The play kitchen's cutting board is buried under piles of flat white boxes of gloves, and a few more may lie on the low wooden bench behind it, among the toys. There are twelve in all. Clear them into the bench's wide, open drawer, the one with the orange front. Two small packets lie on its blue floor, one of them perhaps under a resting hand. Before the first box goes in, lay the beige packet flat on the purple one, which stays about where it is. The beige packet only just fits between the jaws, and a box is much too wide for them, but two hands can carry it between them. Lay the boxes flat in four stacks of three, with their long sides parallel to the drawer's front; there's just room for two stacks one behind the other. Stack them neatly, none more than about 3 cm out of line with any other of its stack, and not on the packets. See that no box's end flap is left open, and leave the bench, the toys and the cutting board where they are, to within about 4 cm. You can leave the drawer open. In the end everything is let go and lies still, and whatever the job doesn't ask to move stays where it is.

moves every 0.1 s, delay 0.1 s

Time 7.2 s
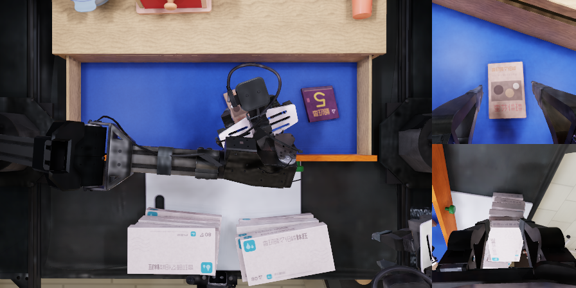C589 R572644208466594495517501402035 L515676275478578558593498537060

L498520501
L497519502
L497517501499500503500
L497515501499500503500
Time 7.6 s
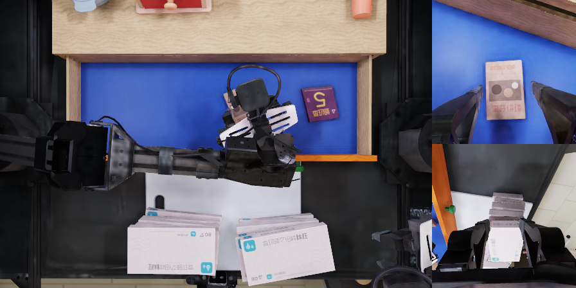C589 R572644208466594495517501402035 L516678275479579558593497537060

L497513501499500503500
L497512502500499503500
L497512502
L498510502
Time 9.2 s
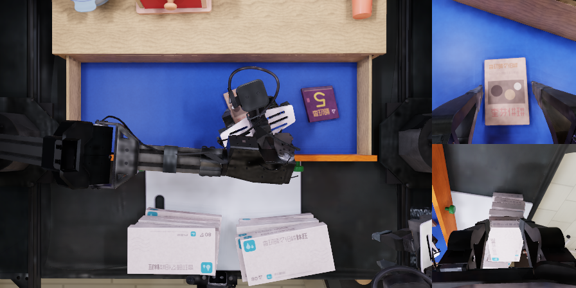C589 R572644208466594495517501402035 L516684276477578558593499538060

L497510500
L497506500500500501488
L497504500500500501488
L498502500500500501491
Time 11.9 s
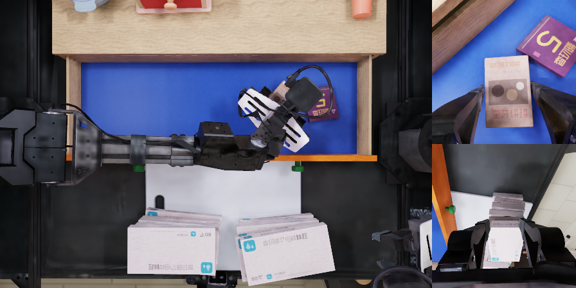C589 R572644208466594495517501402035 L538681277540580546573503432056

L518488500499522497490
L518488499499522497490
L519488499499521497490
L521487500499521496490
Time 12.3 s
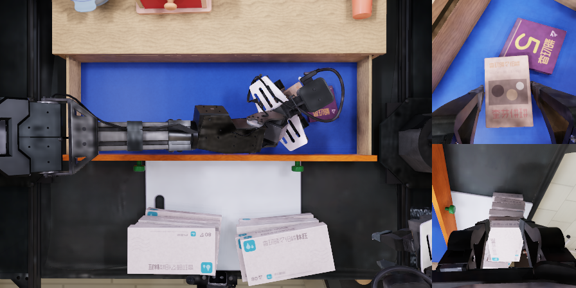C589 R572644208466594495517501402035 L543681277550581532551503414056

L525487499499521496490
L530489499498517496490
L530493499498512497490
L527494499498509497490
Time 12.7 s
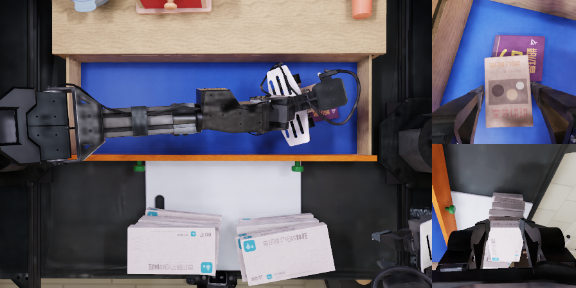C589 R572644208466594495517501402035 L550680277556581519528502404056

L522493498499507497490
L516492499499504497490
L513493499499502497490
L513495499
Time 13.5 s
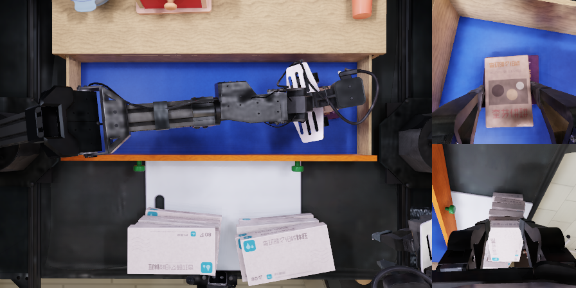C589 R572644208466594495517501402035 L558682277558581513521501402056

L511494499
L508493499
L506492499
L505493499
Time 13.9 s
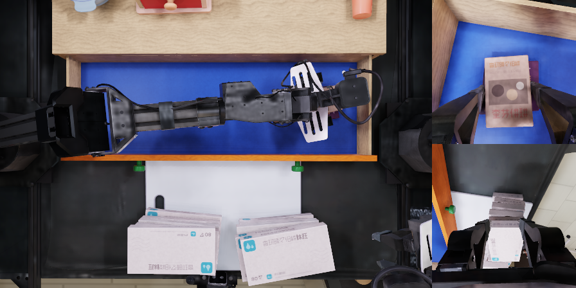C589 R572644208466594495517501402035 L560682277558580513522501402056

L504492499
L504492499
L503494499
L503495500
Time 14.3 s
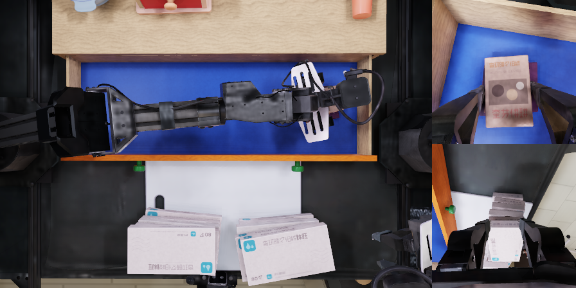C589 R572644208466594495517501402035 L561682277558580513521500402056

L502497500
hold
hold
hold
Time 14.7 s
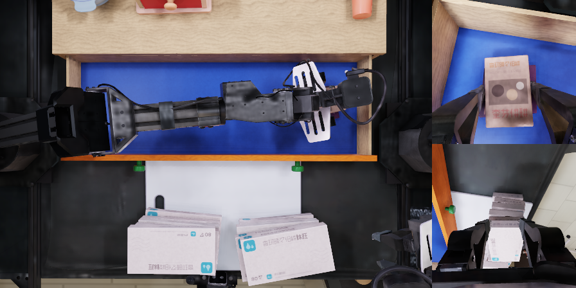C589 R572644208466594495517501402035 L561680277560579513521500402056

L500504499
L501507498
L500510498
L500511498
L499510498
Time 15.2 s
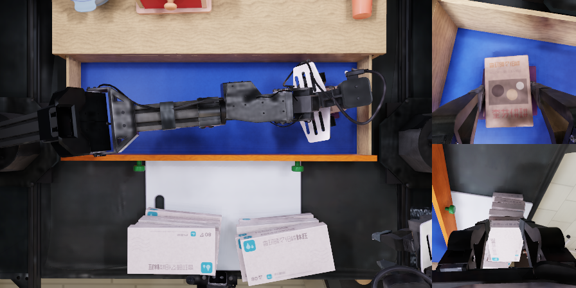C589 R572644208466594495517501402035 L562681277560579513521500402056

L498509498
L498507499500499501514
L497508498
L497508499
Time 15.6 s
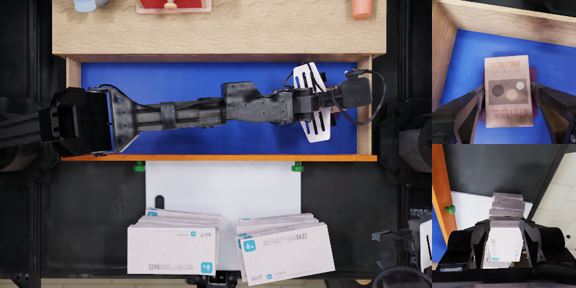C589 R572644208466594495517501402035 L562682277561578513521500402058

L497508497
L497508497
L497507498
L498495498
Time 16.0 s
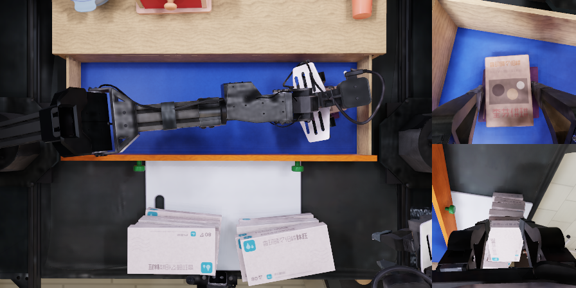C589 R572644208466594495517501402035 L562683278560579513521500402059

L498485499
L495475493
L493466489
L489459479
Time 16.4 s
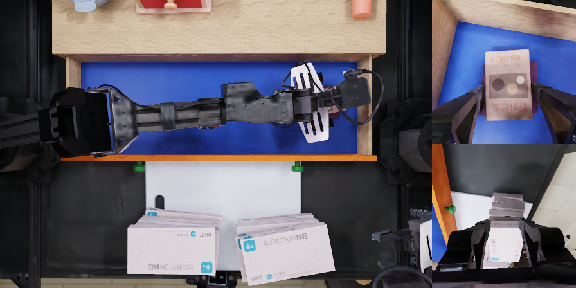C589 R572644208466594495517501402035 L560681277558581513522501402059

L485458471
L484462467501502498500
L482466466500502500500
L481469466
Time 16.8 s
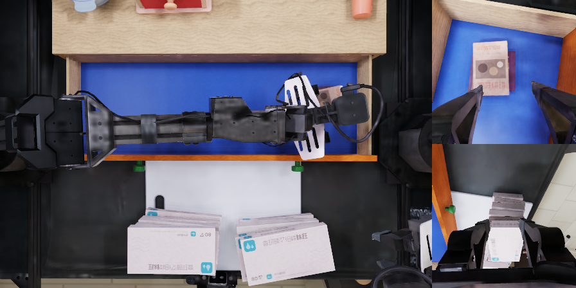C589 R572644208466594495517501402035 L555672268557581513521501402059

L479471467500501501500
L486477478
L485479477500501502475
L482480474499500503475
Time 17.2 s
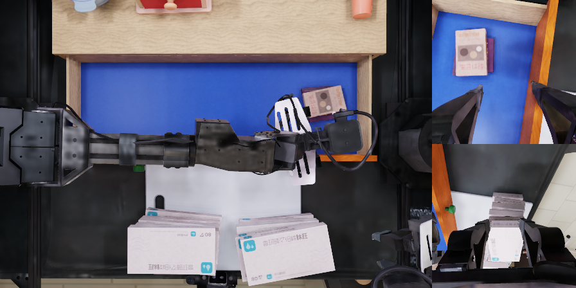C589 R572644208466594495517501402035 L548666258556582512520501402054

L479477469499500503486
L485479476
L484481474500501502500
L482480473499501504500
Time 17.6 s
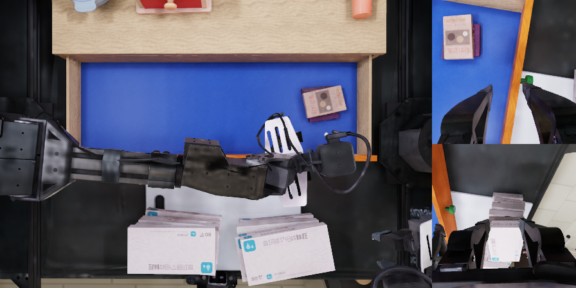C589 R572644208466594495517501402035 L542662249552585512520501402035

L478478470499501505500
L485482476499501503500
L485480474499501502500
L482481472498500503500
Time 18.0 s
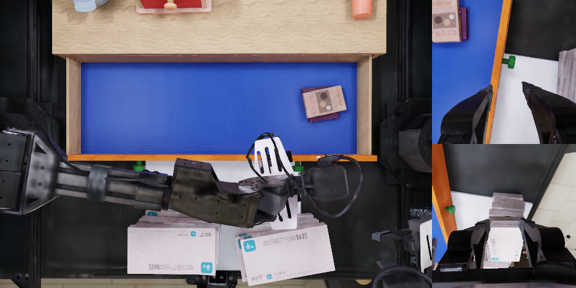C589 R572644208466594495517501402035 L536658240546588511520502402035

L479478468498500504500
L485481474
L486483473499502502500
L484483471498501502500
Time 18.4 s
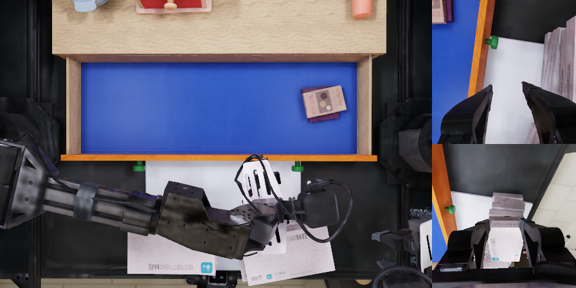C589 R572644208466594495517501402035 L529656231540591510519502402035

L480482467498500502500
L486484473
L485487472499501501500
L481491472499501502500
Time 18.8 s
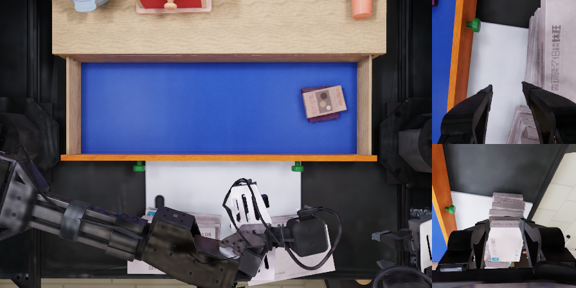C589 R572644208466594495517501402035 L523654222536593508519502402035

L478490468499500502500
L484491474
R497503500 L483493474
R494506500 L480495473500501500500
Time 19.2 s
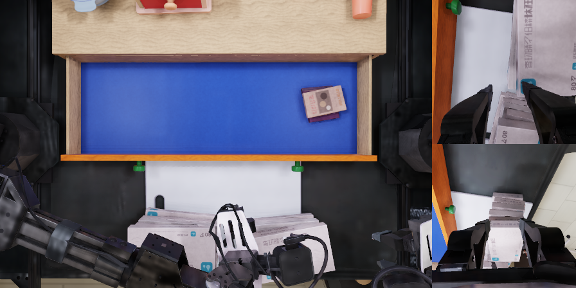C589 R572644208466594495517501402035 L517653212533594507519501402035

R492509500 L477494470
R494510502 L482494475
R492514503 L484495478
R491517502 L487497484
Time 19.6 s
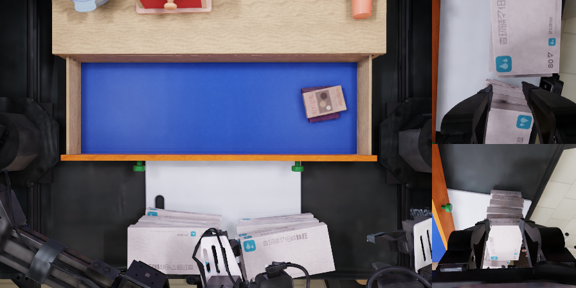C589 R570645207465594494518500402035 L510652202533594507518501402035

R490518503 L488497484
R492516503 L489497485
R494514503 L491496487
R496512503 L494495492
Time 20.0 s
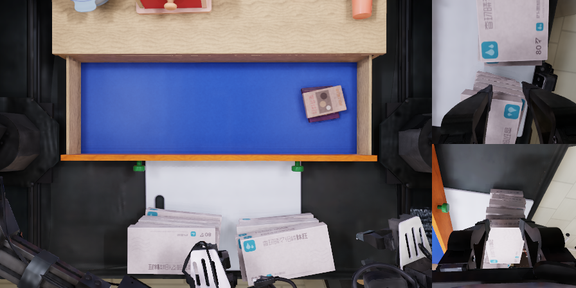C589 R567649207465594494518500402035 L506653197533594507518501402035

R495509503 L500496497
R494509503 L504497501
R493508502 L507498502
R492508501 L509499502
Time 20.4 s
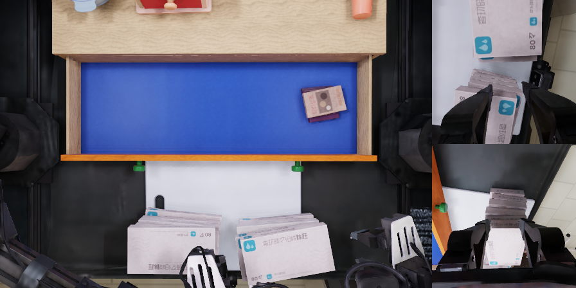C589 R565651207465594494518500402035 L505653195533594507518501402035

R491507501 L511501503
R494504501 L509501503
R496502501 L507499504
R498502501 L504499503
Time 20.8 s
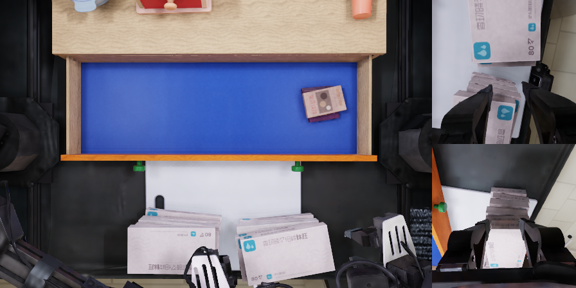C589 R563653207466594495518501402035 L507654195534594507518501402035

R498501501 L504498502
R498501501 L504498502
R498501501 L504499502
R498501501 L503499502
L502499502
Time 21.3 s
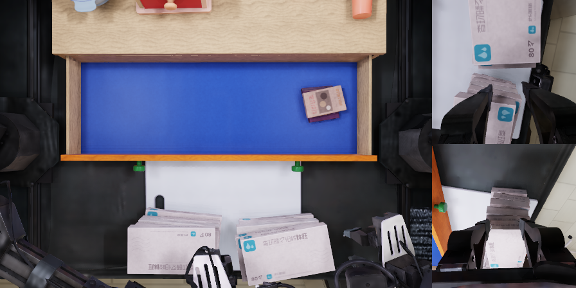C589 R563653207466594495518501402035 L508653196534594507518501402035

hold
hold
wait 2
R498509500 L504506499
R496517500501499499500 L509512499499500500500
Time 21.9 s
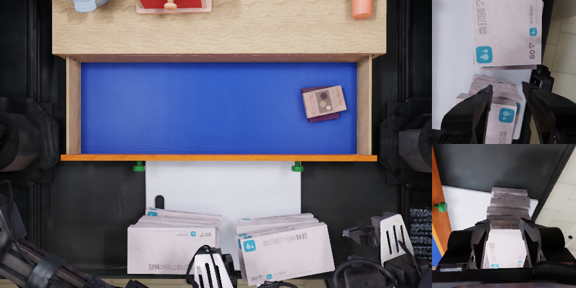C589 R563653207466594495518501402035 L508653196534594507518501402035

R497522501 L507520500
R499522503 L503521502500500501500
R501516503 L499517501
R499509502500501500500 L501510500
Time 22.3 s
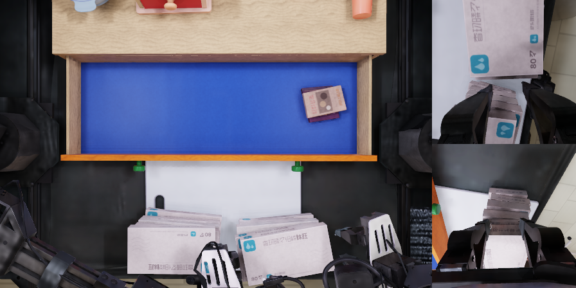C589 R561658206466594495519501402035 L511658196534594506518500402035

R497505501 L504504500500499500500
R495504501 L507500503
R495502501 L507499505
R494500500500501501500 L507500506
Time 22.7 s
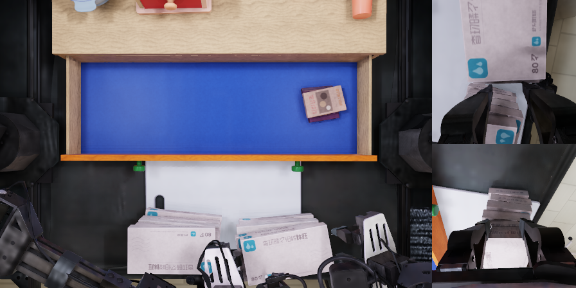C589 R559660206467594495518501402035 L512660196534594507518501402035

R494499499 L506499506500499500500
R494499499 L506500506
R493498499499500501500 L506500507501498499500
R494498499 L507499507
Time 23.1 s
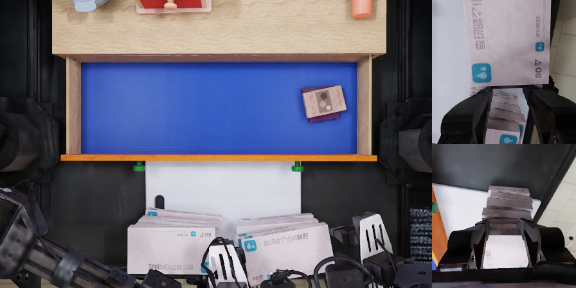C589 R558660206466594495518501402035 L513660197533594507518501402035

R494498500 L507498507
R494498501 L507499507
R494498501 L506499507
R494498501 L507498508
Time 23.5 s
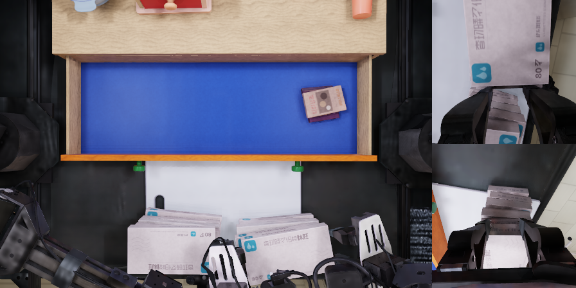C589 R558660205467594495519501402035 L513660197533594507518501402035

R494498501 L507498508
R495499501 L507498508
R494498501 L506498508
R494498502 L506499507
R495498501 L506498508
R494498501 L506498508
R495498501 L506498507
R495498501 L506498508
R494498501 L506499507
R495498501 L506498508
R492497502500502502500 L510497512500497498500
R490496502499502503500 L512497517501497497500
R491494502499502503500 L512495516501497497500
R491492502499502503500 L512494516501497497500
R491488503499502503500 L512489516500497497500
R492484504499503503500 L512486515500497497500
R492476506498504503500 L510475517500496496500
R491468508498505503500 L508467519499496496500
